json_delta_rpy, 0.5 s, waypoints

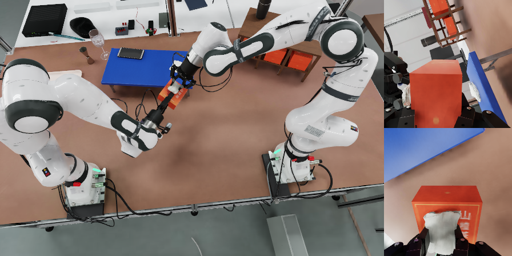R 333 22 259, -14 55 -82, -55 -73 -40, 37. L 308 54 213, 81 -58 -3, 18 30 -94, 50. Camera -320 -10 1136, 43 -3 -90, -10 -99 -2

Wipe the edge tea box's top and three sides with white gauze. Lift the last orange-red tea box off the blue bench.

{"right": {"position": {"x": -26.5, "y": -45.3, "z": -24.0}, "rotation": {"roll": -1.4, "pitch": -1.1, "yaw": 0.6}, "grip": 0.00}, "left": {"position": {"x": 9.9, "y": 6.5, "z": 3.7}, "rotation": {"roll": -0.5, "pitch": -0.5, "yaw": 1.6}, "grip": 0.12}}
